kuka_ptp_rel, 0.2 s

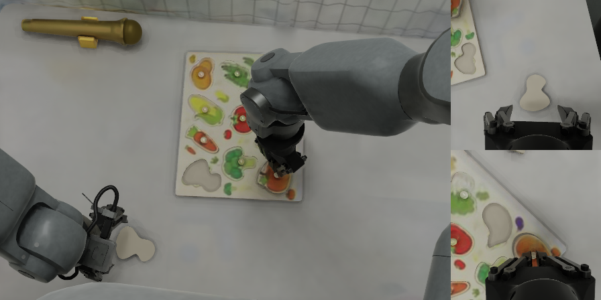R joints 36 78 -117 84 -148 6 43, 413 -100 26, -11 -6 -99, -66 -74 12, 10. L joints -42 -61 134 -128 -58 29 -22, 246 166 58, 17 -16 -97, -96 19 -20, 77. Camera 105 -37 1086, 31 4 -95, 12 -99 0

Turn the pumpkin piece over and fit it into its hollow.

R: PTP_REL {A1 -0.20, A2 0.05, A3 -0.02, A4 -0.27, A5 -0.06, A6 -0.09, A7 -0.02}
R: GRIP(7.4)
L: GRIP(76.1)
